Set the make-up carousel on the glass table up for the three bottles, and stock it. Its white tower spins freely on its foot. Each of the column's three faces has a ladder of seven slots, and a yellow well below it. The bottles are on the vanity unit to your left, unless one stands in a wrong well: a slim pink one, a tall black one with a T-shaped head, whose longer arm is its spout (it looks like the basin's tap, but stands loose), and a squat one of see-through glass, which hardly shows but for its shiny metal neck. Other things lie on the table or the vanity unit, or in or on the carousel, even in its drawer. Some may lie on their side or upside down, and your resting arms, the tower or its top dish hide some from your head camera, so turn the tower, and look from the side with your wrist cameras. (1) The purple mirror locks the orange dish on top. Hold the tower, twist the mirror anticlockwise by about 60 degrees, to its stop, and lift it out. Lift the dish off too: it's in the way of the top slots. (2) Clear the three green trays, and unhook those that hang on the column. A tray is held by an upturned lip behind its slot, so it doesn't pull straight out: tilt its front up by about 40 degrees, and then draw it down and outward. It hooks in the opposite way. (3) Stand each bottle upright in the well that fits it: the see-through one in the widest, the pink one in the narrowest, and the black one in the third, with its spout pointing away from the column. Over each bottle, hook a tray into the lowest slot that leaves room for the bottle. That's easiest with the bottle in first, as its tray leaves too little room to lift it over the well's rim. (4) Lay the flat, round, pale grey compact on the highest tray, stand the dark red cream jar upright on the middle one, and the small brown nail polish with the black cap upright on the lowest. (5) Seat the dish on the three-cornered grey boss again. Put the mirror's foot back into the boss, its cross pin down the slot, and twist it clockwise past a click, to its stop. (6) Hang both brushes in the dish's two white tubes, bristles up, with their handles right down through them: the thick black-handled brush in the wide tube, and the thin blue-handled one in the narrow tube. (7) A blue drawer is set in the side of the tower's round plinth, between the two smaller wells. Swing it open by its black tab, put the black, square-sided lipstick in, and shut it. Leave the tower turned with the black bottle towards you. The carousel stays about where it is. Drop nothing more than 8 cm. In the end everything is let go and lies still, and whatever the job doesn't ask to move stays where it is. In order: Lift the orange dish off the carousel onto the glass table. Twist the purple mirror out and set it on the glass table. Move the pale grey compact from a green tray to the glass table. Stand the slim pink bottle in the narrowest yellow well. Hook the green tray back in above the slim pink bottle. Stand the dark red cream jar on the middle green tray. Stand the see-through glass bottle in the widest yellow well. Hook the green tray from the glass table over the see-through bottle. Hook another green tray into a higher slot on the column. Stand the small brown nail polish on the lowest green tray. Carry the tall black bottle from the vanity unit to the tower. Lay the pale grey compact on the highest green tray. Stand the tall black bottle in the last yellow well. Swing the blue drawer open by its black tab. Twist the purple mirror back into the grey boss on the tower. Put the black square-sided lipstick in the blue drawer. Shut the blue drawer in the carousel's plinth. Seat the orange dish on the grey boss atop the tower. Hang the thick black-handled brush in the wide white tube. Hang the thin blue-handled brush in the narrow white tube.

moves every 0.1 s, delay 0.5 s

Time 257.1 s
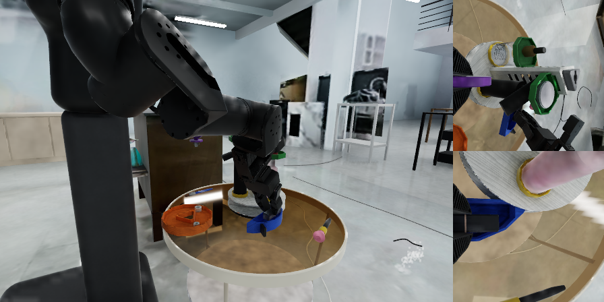C512 R535581409532587538576500435020e472494326 L472527471577553466460500408010e343464498

R499504501
R498503500
R496503500
R495503500
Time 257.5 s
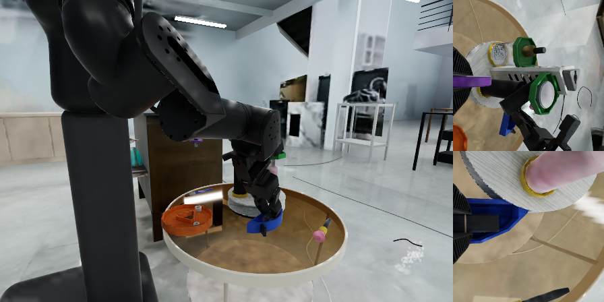C512 R534584409532587538576500435020e472494327 L472527471577554466460500408010e343464498

R495503500
R495503500
R500500500
hold
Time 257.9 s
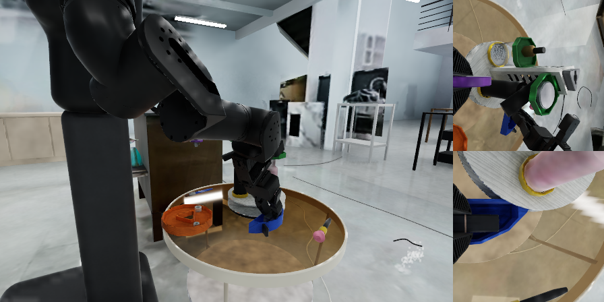C512 R535584410533586538576500435020e472495327 L472527471577553466460500408010e343464498

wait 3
R499500500500500499514
hold
hold
R498502499500500501496
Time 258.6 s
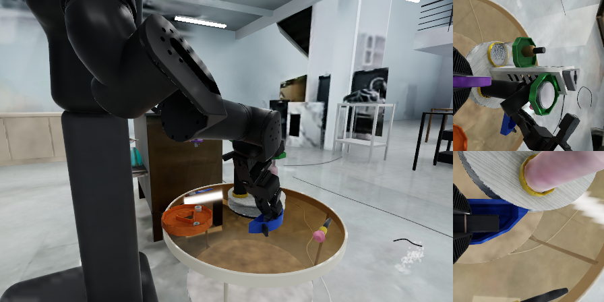C512 R535584410532587538576500435020e472495327 L472527471577553466460500408010e343464498

R497502498500500501493
R498502498500500501494
R498503497
R499503497
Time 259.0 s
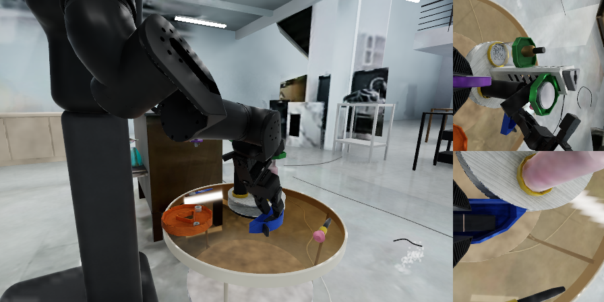C512 R536583410533586538576499435028e472495327 L472527471577554466460500408010e343464498

R499503497
R498503497
R497499495
R496495494
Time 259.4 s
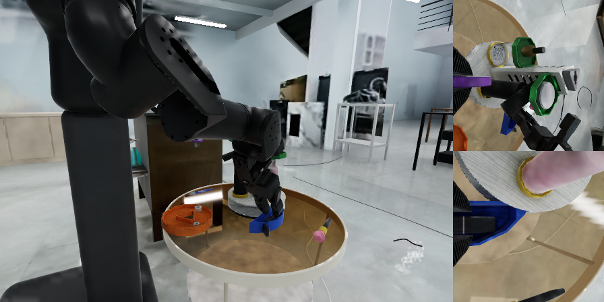C512 R536583411533586539576500435024e472494327 L472527471577554466460500408010e343464498

R493483489
R492470486
R493475484501495498509
R495484485503489498509
R498494483503485498507
R498500484503483498500
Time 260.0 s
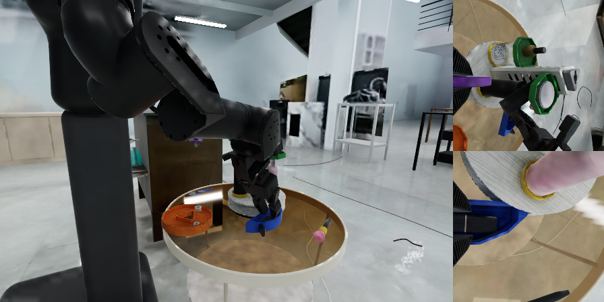C512 R533582409531587538576501435024e472494325 L472527471577554466460500408010e343464498

R498504484503482499500
R499505483503482499500
R501504483503483498500
R501504483503483498500
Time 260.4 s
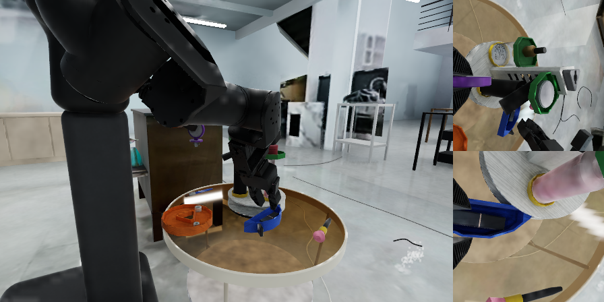C512 R531574404528585544583502444030e472488315 L472527471577554466460500408010e343464498

R500504483503482498500
R501504482503482498500
R501504482503483499500
R502504484503485499500
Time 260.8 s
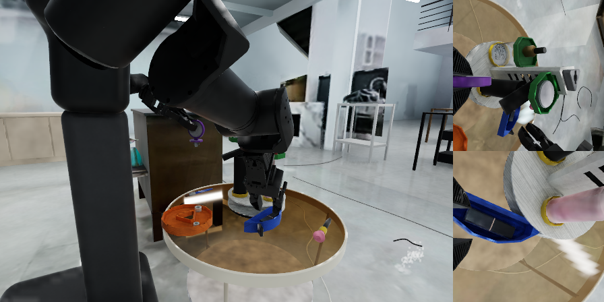C512 R530575398516582556594503467032e477480307 L472527471577554466460500408010e343464498

R503503488502490498500
R502502491501492498500
R500501493502491499500
R502501493502491499500
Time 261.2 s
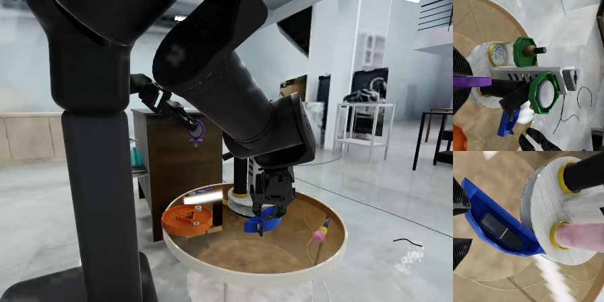C512 R529576393502578563600503493032e480476305 L472527471577554466460500408010e343464498

R502502493501493499500
R501501495501494499500
R500501495502493499500
R501501497501496500500
